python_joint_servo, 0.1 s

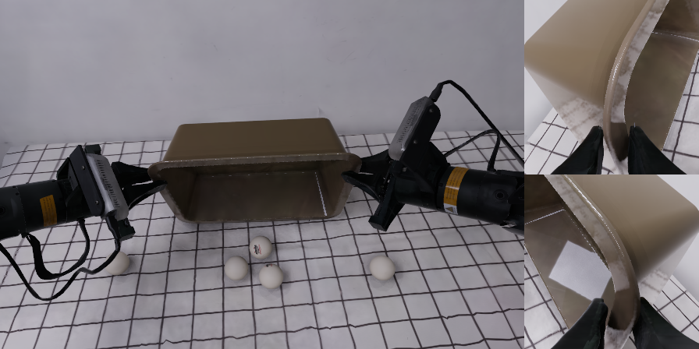R joints 10 89 -40 -64 -39 21, 368 -104 176, 62 68 -39, 78 -52 34, 14. L joints 14 92 -40 87 -60 -23, 361 191 173, 58 -72 -37, -81 -45 -38, 14. Camera 10 16 551, 69 3 -73, 0 -100 -4
right.servo_j([0.176, 1.558, -0.704, -1.119, -0.673, 0.364])
right.gripper.move(0.014)
left.servo_j([0.251, 1.600, -0.707, 1.517, -1.049, -0.408])
left.gripper.move(0.014)

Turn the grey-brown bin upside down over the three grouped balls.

right.servo_j([0.224, 1.506, -0.574, -1.082, -0.657, 0.022])
right.gripper.move(0.010)
left.servo_j([0.297, 1.551, -0.573, 1.540, -1.053, -0.103])
left.gripper.move(0.010)
